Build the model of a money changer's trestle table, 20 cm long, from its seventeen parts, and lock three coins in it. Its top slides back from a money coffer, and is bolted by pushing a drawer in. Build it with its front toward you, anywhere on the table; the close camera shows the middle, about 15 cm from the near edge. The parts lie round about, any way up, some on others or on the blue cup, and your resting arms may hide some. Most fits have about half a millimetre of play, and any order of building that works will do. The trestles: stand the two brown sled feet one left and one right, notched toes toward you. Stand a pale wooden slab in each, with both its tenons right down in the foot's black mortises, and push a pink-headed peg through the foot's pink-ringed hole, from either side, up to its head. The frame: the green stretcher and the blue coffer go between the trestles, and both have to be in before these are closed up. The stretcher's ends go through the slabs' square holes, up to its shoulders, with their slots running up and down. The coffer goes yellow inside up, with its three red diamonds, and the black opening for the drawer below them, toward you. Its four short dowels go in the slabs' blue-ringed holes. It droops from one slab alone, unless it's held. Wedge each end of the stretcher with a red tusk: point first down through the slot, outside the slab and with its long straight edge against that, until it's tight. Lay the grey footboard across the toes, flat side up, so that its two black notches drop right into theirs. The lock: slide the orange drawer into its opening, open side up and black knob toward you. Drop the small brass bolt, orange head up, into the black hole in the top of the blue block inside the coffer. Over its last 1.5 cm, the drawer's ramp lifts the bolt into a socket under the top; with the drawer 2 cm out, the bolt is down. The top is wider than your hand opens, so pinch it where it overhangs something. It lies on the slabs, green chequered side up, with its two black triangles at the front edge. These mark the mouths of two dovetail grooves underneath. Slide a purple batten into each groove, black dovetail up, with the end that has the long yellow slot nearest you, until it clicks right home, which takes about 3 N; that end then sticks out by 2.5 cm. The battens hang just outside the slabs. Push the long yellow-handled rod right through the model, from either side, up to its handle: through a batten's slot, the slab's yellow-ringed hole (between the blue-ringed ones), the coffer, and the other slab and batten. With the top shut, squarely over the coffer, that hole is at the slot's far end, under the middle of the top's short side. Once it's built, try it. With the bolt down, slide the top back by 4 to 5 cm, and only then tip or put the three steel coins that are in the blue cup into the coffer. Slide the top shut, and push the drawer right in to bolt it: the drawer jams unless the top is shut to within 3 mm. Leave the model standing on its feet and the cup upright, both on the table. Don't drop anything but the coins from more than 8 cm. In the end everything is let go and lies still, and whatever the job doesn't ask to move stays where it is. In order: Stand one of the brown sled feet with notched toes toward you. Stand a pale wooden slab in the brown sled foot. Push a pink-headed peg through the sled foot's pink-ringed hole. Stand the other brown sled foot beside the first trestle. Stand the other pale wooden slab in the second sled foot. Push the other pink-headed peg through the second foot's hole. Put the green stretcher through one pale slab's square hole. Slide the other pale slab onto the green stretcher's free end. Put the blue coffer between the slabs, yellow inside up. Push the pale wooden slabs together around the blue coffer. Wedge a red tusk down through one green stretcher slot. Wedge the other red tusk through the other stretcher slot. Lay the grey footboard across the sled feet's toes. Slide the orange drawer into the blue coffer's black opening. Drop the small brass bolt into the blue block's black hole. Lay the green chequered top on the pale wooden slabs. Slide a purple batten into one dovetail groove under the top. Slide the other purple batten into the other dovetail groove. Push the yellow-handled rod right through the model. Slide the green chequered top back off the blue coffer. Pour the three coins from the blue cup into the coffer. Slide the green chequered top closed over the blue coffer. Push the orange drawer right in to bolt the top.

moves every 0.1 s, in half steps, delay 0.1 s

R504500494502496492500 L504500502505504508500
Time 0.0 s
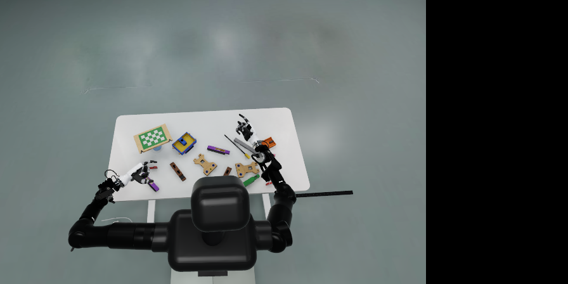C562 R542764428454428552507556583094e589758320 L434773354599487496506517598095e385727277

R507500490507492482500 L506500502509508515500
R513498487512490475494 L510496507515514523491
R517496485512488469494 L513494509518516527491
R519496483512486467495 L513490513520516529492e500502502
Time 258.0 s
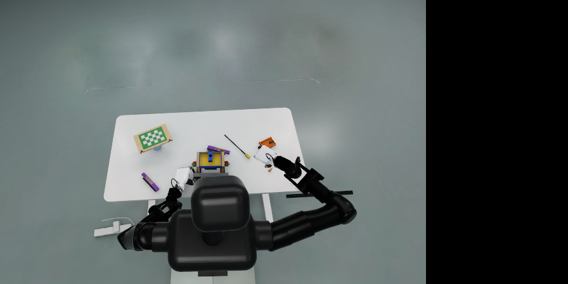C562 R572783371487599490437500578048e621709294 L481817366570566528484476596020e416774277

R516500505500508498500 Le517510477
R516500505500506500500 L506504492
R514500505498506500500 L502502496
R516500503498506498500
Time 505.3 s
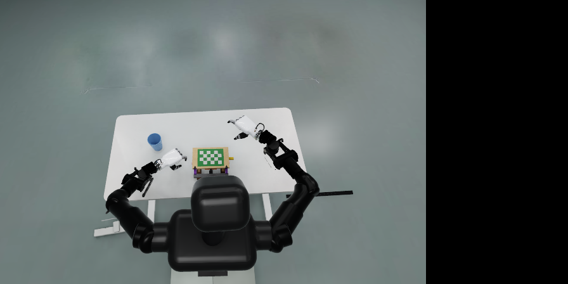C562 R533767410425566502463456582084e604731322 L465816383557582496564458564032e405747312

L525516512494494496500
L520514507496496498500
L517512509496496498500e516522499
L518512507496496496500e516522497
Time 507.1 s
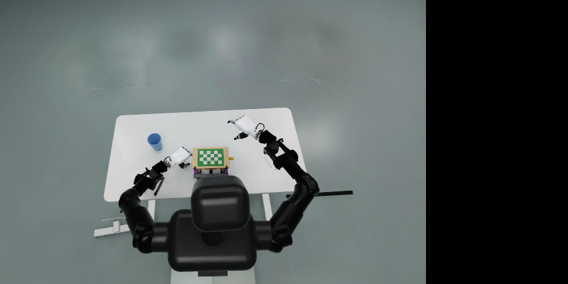C562 R533767410425566502463456582084e604731322 L475821389562579497556459572032e414755314

L510500499
L512502499
L510500499
L510500499
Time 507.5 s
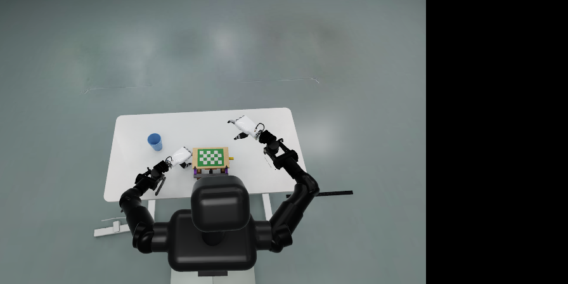C562 R533767410425566502463456582084e604731322 L477821389562579497556459572032e415755315

L508500498
L508500498
L504500498
L504500498
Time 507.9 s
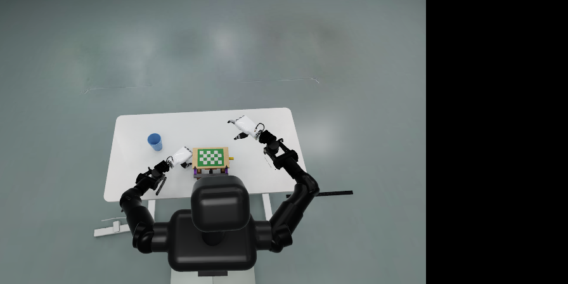C562 R533767410425566502463456582084e604731322 L478821389562579497556459572032e415755315

L504500498
L504500498
L504500498
L504500498
L504500498
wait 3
L488500497
L476498495
L454488491
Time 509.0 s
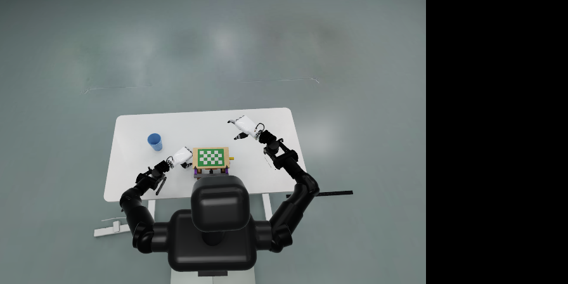C562 R533767410425566502463456582084e604731322 L477821388561579496557459571032e413754314

L443480488
L433474484
L437474482
L455484489
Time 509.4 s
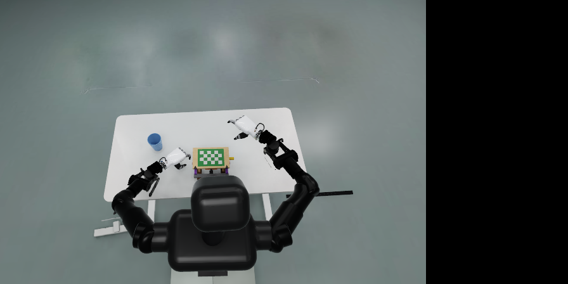C562 R533767410425566502463456582084e604731322 L467817384562579496557459571032e407751311

L462486494
L466484492
L464486494
L470490494
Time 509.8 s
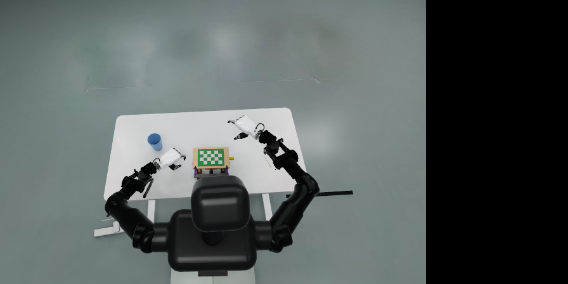C562 R533767410425566502463456582084e604731322 L461814383561579496557459571032e403748308

L478492497
L482492497
L484492497
L482492499e491502485
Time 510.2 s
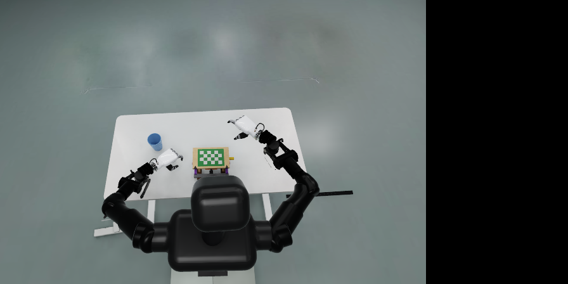C562 R533767410425566502463456582084e604731322 L458813381561579496557459571032e401747306

L484494499e491502485
L484502493
L484498493
L486498497
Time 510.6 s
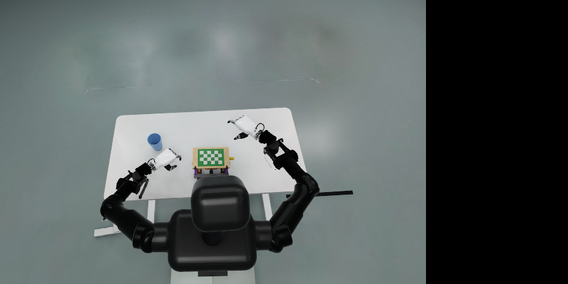C562 R533767410425566502463456582084e604731322 L456811381562579496557459571032e400746305

L492500500
L494500502
L494500502
L494500502
L494500502
L494500502
L496498502
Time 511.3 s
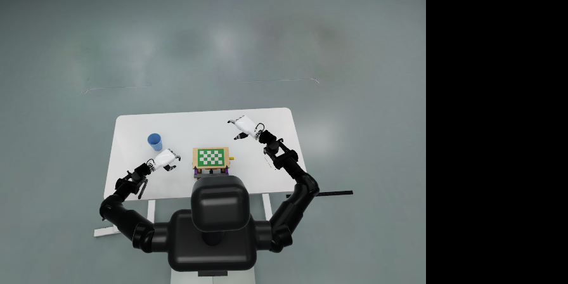C562 R533767410425566502463456582084e604731322 L455812381561579496557459571032e399746305

hold
hold
hold
hold
